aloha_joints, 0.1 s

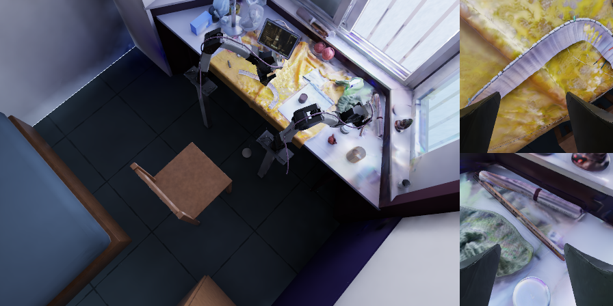R joints -31 101 58 24 -6 -4, 442 -582 149, 86 -40 -33, -41 -91 3, 76. L joints -49 103 72 -30 1 -16, 260 13 81, 31 -38 -87, -57 -81 15, 76. Camera -580 -503 1650, 21 20 -96, 70 -71 0
[-0.849, 1.795, 1.258, -0.522, 0.016, -0.278, 0.88, -0.549, 1.764, 1.009, 0.422, -0.106, -0.067, 0.87]

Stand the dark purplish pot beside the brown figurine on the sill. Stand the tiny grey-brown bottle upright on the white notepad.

[-0.770, 1.673, 1.206, -0.604, 0.056, -0.389, 0.88, -0.510, 1.642, 0.886, 0.437, -0.207, -0.107, 0.87]
